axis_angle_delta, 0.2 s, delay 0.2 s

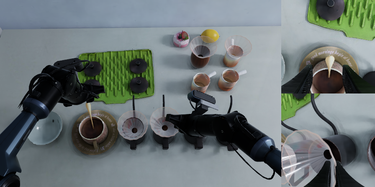R 255 -71 129, 29 43 -85, -10 -87 -48, 5. L 321 240 162, 23 5 -97, 23 -97 0, 40. Camera -1 6 862, 44 6 -90, 5 -100 -4

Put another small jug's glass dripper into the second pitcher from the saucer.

right position: 0.0 -0.1 -2.0; rotation: -0.22 0.95 -0.24 1.0; gripper: 0.0
left position: 0.0 0.0 0.0; gripper: 4.0
